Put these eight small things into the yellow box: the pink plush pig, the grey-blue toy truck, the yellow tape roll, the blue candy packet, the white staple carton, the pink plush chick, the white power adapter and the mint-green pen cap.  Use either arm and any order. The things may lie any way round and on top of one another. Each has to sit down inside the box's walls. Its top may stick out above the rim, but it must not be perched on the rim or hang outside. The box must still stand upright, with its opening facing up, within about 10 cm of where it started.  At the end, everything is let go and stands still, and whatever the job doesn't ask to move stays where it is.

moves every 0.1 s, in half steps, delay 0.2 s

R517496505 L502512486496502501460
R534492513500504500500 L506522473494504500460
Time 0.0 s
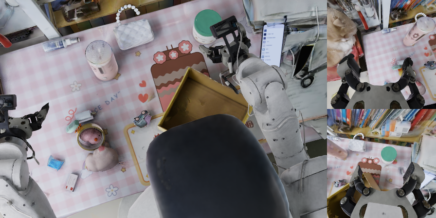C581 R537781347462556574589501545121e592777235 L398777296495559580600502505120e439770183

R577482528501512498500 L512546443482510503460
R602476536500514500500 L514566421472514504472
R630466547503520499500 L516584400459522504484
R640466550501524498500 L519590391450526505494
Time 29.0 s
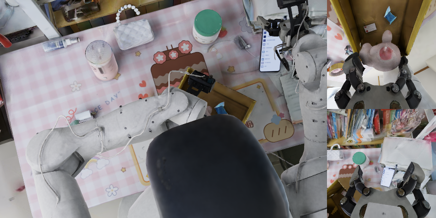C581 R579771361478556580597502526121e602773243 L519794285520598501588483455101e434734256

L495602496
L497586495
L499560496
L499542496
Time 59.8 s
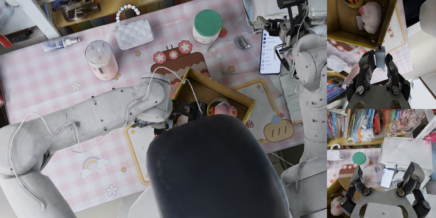C581 R579771361478556580597502526121e602773243 L502787282511599488483490402028e424707258

L642536473496526505490e658500537
L614574477496524507490
L596602480496522505490
L559616485496516505490
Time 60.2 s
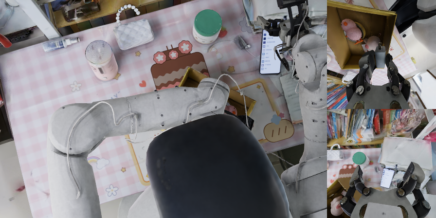C581 R579771361478556580597502526121e602773243 L530791277504598483465486407028e452708267

L538614487494512505490
L514598494497506503490
L508582494e525572472
L501558496e510560476
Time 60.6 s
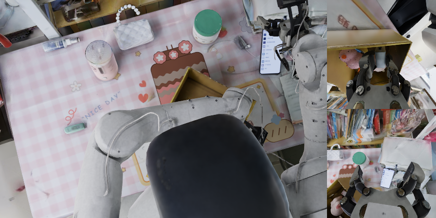C581 R579771361478556580597502526121e602773243 L541813274499598481455483412028e470721265

L507540490
L506518495
L503506497
hold
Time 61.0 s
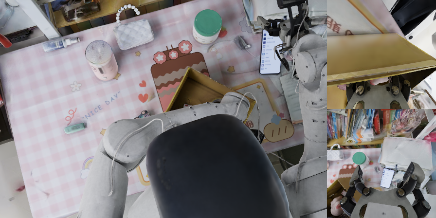C581 R579771361478556580597502526121e602773243 L541823274499598481455483412028e473730261

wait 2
L502500501500502500517
L500498500500502500517
L500478500500500500515
L500460500
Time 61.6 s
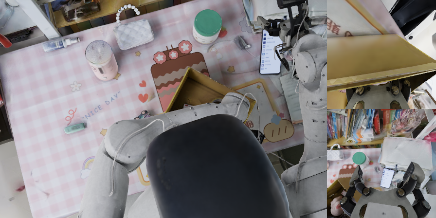C581 R579771361478556580597502526121e602773243 L541824274499598481455482413034e473730261

L494420505501496498500e467468519
L488390505501494498500e452448525
L463372510504488495500
L438370512506484494500
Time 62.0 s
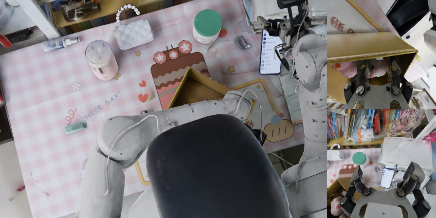C581 R579771361478556580597502526121e602773243 L541813273499598480456481412043e468726263

L398398517506482494500
L378426514507480492500e357420489
L357464514506474494500e347436467
L348488516508474494500
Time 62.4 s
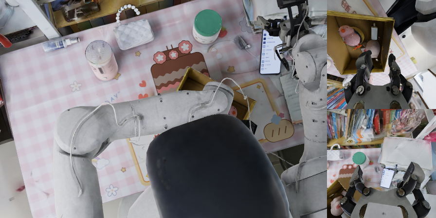C581 R579771361478556580597502526121e602773243 L526791275506598482466485407043e447714265

L348514509506472494500
L353526507505470491500
L354538505503470490500
L356542503503470490500
